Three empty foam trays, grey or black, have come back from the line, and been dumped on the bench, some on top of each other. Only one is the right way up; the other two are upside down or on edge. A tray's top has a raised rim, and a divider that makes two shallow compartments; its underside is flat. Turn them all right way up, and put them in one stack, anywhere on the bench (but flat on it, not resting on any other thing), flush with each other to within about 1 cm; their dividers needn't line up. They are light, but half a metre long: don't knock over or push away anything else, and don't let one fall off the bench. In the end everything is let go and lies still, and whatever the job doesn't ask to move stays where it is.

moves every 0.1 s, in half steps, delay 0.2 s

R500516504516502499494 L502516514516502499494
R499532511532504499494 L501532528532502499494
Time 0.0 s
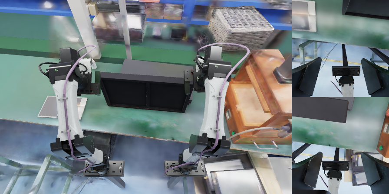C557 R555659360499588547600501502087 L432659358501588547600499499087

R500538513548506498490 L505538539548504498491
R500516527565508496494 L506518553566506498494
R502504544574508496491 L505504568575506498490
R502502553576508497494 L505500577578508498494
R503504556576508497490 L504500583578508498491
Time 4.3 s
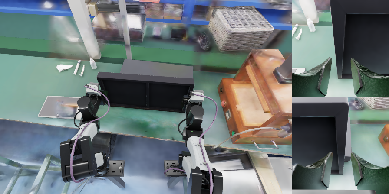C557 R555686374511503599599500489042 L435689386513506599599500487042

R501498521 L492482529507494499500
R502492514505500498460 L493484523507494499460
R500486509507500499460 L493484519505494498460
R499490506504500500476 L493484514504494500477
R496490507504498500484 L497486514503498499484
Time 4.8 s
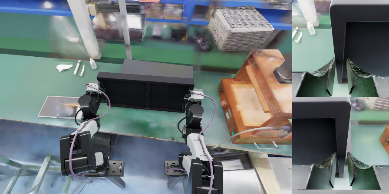C557 R556688377511503599599500489020 L435688389512504599599500488020

R497492505504498500484 L497486514503498499484
R497490505504498500484 L497486514503498499484
R498492504 L498486512
R498492504 L498490508
R499494502 L498494504
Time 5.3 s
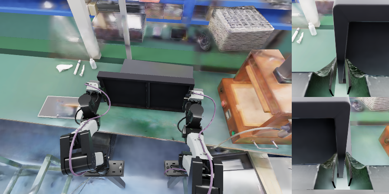C557 R556688377512502599599501488017 L435687390512503599599500488017

L497498501
hold
hold
R500482500493500501490 L497484501494498499490
R501468498486500502490 L498468499487498500490
R503458486470500502490 L501460489472500501490
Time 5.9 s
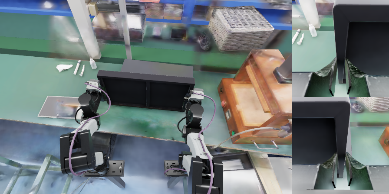C557 R556687378512501599599501488017 L435686391511503599599501489017

R504464471457500505490 L502464474458498503490
R505500460443500506490 L505498464444498505490
R505542451431500507490 L507540456433500508490
R505576446424500508490 L507578452424500508490
R504586444421500509490 L505588446424498508490
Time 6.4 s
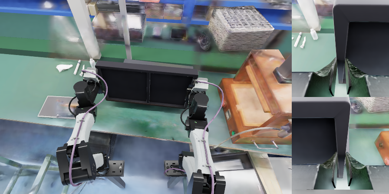C557 R557673377513511599599501487017 L436671392512512599599501488017

R504584444424500508490 L507586447426498509490
R505582442426500509490 L509586448427500507490
R507582438427500510490 L509586448428500508490
R505580437428500508490 L510586446429500506490
R506582436430500509490 L509588444431500507490
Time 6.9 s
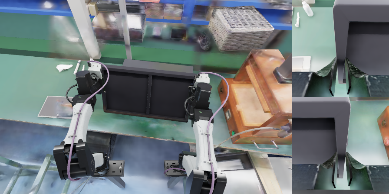C557 R558680372512546588599501486017 L438679388511547588599501487017

R505582435430500509490 L507588443431500507490
R505584433430500509490 L508590441432500505490
R503582434433500508490 L506590440434500506490
R504584432433498508490 L507592438434500506490
R504584432433500508490 L507590438434500506490
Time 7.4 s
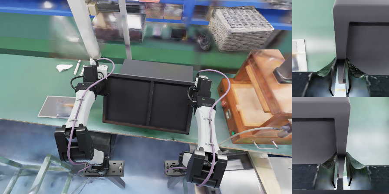C557 R560694367509576565599501485017 L440692384508577564599502486017

R504584432432500510490 L506592440434500506490
R503584434432498510490 L506594440434500506490
R502586440430498509490 L505596446432500505490
R502584445430498509490 L504594453432500505490
R500558448445498505490 L502568452446500504490
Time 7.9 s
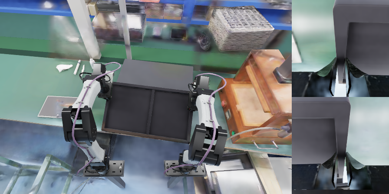C557 R561710364505593537599501484017 L441708382504593536599502485017

R498548447450498506490 L500558448451498504490
R495544445452498506490 L499550445453498505490
R496558446446498508490 L499562445448498505490
R495564444449498507490 L499564441450500506490
R497572444457498505490 L500572439455500504490
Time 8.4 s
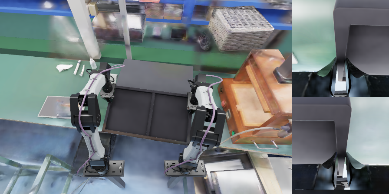C557 R561716365502598522599501484017 L442715384502598521599501485017

R497578444462498503490 L499578441461500502490
R497582444464498504490 L499584441463500501490
R497582444465498502490 L499584441463500501490
R497586444465498502490 L499590441463500501490
R497592444465498502490 L499596441463500501490
R499596445465500502490 L499602441463500501490
R500598448467498503490 L499606441463500501490
R500596448467498503490 L499606441463500501490
R500596448467498503490 L499604441463500501490
R497596449467498503490 L499604441463500501490
R497596449467498503490 L499604441463500501490
R497596449467498503490 L499604441463500501490
R499596450467498503490 L499604441463500501490
R500596448467498503490 L499606441463500501490
R499596450467498503490 L499604441463500501490
R499596450467498503490 L499604441463500501490
R497596449467498503490 L499606441463500501490
R497596449467498503490 L499606441463500501490
R497596449467498503490 L499606441463500501490
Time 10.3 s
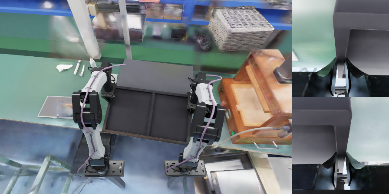C557 R561716365501599517599502484017 L442715384500599516599503485017

R499596450467498503490 L499604441463500501490
R500500500500500500490 L500500500500500500490
hold
R498500495 L501494498
R501502494 L501496498
R501502494 L499496497
R500502491494498499490 L499502493
R500504487493498501490 L498504490
R500504487493498501490 L499504488
R500504487493498501490 L498504490
R498486481482500500490 L498494483486502497490
R499470475474500498490 L499482477476502494490
R495468457468500501490 L497480458468504497490
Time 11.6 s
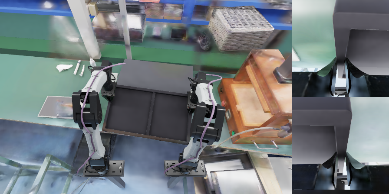C557 R562716366501598518599502484017 L442714386499598518599503485017

R493476422458502503490 L498488427461504498490
R491496392453502505490 L494508398454504498490
R490508384453502505490 L494518391453504500490
R491510401460500504490 L497518406460504499490
R491522410462500503490 L499528414465504498490
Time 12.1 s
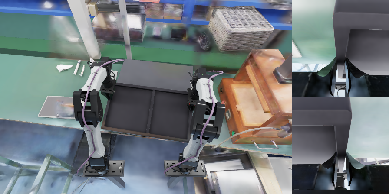C557 R561711366501599513599501484017 L442710385499599512599503485017

R493526418467500503490 L499534423470504498490
R494530425470500502490 L501534428472504497490
R495522436474500502490 L500524439477504497490
R495520448478500502490 L501520451481502497490
R496520455483500502490 L500520457483502498490
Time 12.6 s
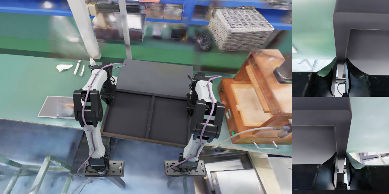C557 R561715359500600502599500484017 L441715378498600502599502485017

R496524455483500502490 L500524457484502496490
R496526455483500502490 L500524457484502496490
R497528458481500502490 L501526460484502496490
R497522458483500502490 L501522460484502496490
R497518458481500502490 L501518460484502496490
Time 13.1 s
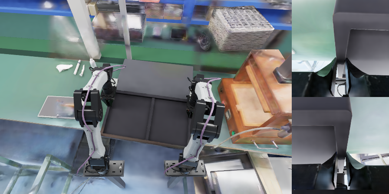C557 R561718358500600502599500483017 L441718378498600502599502485017

R496514455481500502490 L502514458483502498490
R496512455480500503490 L502512456481504497490
R497512453480500503490 L500512457481502497490
R497512453480500503490 L500512457481502497490
R497508458481500502490 L501510460483502498490
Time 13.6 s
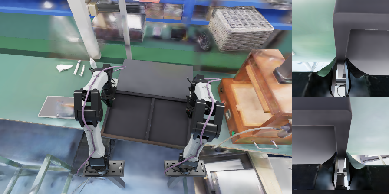C557 R561719359500600502599500484017 L441719378498600502599502485017

R498504465484500501490 L503504468486504497490
R499500472488500501490 L502500474488504496490
R498498478491500500490 L503500481493502496490
R498498486493500501490 L504500488495502497490
R499498493 L505500494
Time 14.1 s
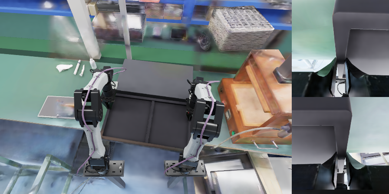C557 R560721354499600496599500483017 L440720374498600496599502484017

L504498500
L504498502
L503498504
L504498505
L504498505
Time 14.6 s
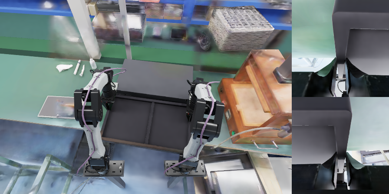C557 R560721353499600494599500483017 L440720372498600494599501484017

L504498505
R501498503 L503498504
R501498503 L503500504
R501498503 L503500504
R501498503 L503498504
R504512509498498499490 L504514509498498499490
R506524514496498500490 L505526512496498500490
R507532517 L508534515
R508524515 L506524514
R508518520503500499490 L508516520502498501490
R509516522 L508514524
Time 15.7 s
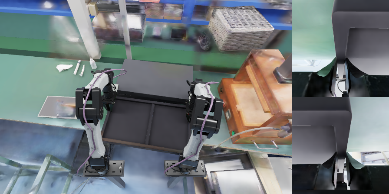C557 R560725352499599488599499484017 L441724372499599489599499484017

R509522522504500500490 L508520524504498502490
R510522521 L509520522504498502490
R510522521 L509518522
R507522522507498499490 L507518522505498503490
R507520522507498499490 L507516522
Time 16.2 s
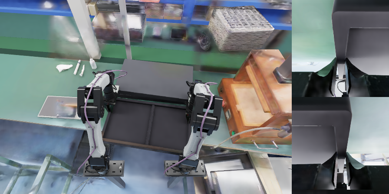C557 R561727353498599485599499484017 L441727372499599487599499484017

R506520519507500499523 L505516521505498503523
R506520519507500499523 L505514521505498503523
R505520521507500499520 L503510520505498503520
R505518521507500499500 L500510518506500505500
R506520519507500499500 L496510516505500507500
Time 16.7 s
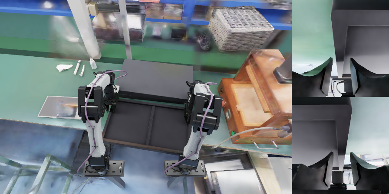C557 R561727353499599485599499484038 L442728373501599487599497484038

R505518521507500499500 L494510515504500509500
R505518521506500501500 L494510512503500508500
R505518521506500501500 L492506507503500508500
R506518519507500499500 L491506504501500507500
R505518521507500499500 L492504503501500507500
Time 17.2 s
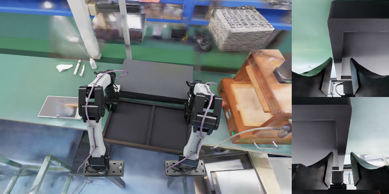C557 R561727353499599485599499484038 L443729375501599489599497485039

R503520520507500499500 L493504501
R503520520507500499500 L494504499
R503520520507500499500 L496504500
R503520520507500499500 L496504500
R505520521507500499500 L496504500
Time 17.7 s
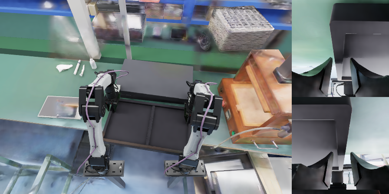C557 R561727353499599485599499484038 L443729375499599489599499484039

R505520521507500499500 L496504498
R503520520507500499500 L496504498
R503520520507500499500 L496504498
R503520520507500499500 L498504499
R503520520507500499500
R503520520507500499500
R503520520507500499500
R503520520507500499500
R503520520507500499500
R505492525513500500500 L500476504505500498500
R506466532521500499500 L501450512511500497500
R512446547530502502500 L499430529520500492500
R518426561538504504500 L499410545527500487500
R524416575548506507492 L498396569536500478492
R523414582554506512492 L497390580542500470492
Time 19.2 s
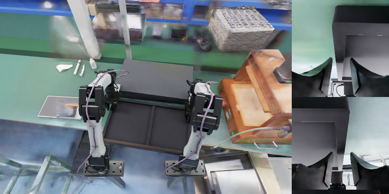C557 R562726356499599488599499484038 L442728377498600492599501485039

R521422585554504517489 L502394582543504464489
R523428591558504519494 L507402582543506461493
R517438585553502516500 L516414569538510466500
R517438592556500513493 L518420575539510464494
R520432600561500513493 L519426577537512463494
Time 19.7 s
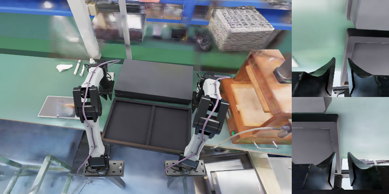C557 R569716366493599509598509480026 L438717392508599512599493490025

R518434595557500512500 L518432570535512467500
R523434604561500513495 L516438578536512465494
R523436611563500513495 L518442582540514462495
R518442600555498511500 L520446574537514467500
R521452608560496511500 L522448579542516468500
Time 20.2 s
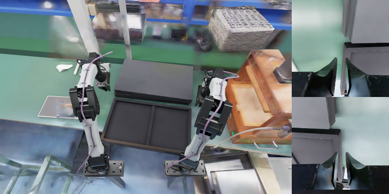C557 R572711376485595528596521480016 L437711404522593528597480488016

R520460618562492512500 L526448588547518466500
R516468603554492510500 L527448579542518470500
R519472611558490510494 L526452585547520470494
R519470620563488508494 L528454593550520469494
R517466606558490505500 L527450582545520474500
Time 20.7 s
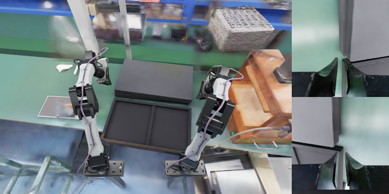C557 R575710388478586547594532485014 L437711416535584541594469483014

R517470610560488506500 L526450588551520472500
R517472615563488508500 L528448593554522469500
R516472599557488507500 L526442581548520473500
R517474601559488508500 L525446587551520472500
R515470607562488510500 L526444593554520469500
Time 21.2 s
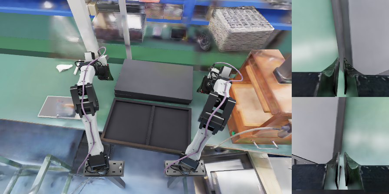C557 R578712402472572564593538498009 L440715429547571553588462472008

R511466591554490508500 L525436578550518474500
R511468591554488508500 L523436577550520474500
R511458587554488508500 L522430575549520476500
R515456589557488507500 L520426578550520477500
R512448572549490505500 L519428555541518481500
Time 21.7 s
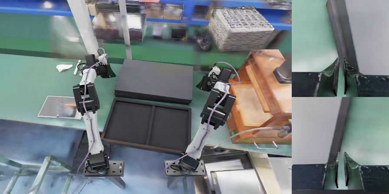C557 R580716415466556575590542509009 L442719442557555561582457462008

R514438568548490502491 L518430543538518484492
R513428565547490500491 L516426538537518485492
R514430564546490499500 L516426540537518485500
R513440554540490501500 L514432534534518486500
R509444548538492501500 L513436527531516489500
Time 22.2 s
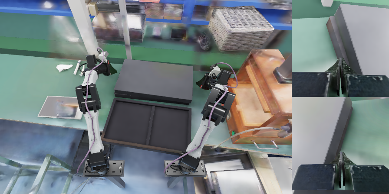C557 R581718424462544582588544517000 L443719452563541566577456455000

R509444543536492501500 L510436523530516491500
R509442543537492499500 L510432523530516491500
R509442543537492499500 L510430523531516492500
R509442539535492498500 L510434516528516494500
R507442531530492498500 L509436509523516494500
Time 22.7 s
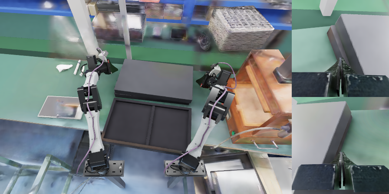C557 R582719428460536584587545521000 L444719457565533568574455450000

R505440525527492496500 L509434505522516496500
R505440521527492496500 L508434502522514498500
R505442521525492495500 L506436501521514499500
R506444519524494497500 L506438501519514498500
R506450519522494496500 L506442501519512498500
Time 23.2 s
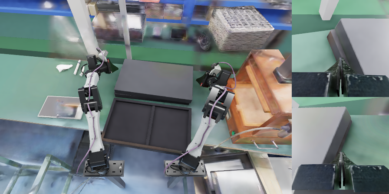C557 R583718430459532585586545524000 L445719458567530568573455448000

R506460514518496496500 L505456498514510498500
R503472511513498496500 L505476496507506499500
R503484506509500496500 L505484496
R503492504 L504488497
L501488498
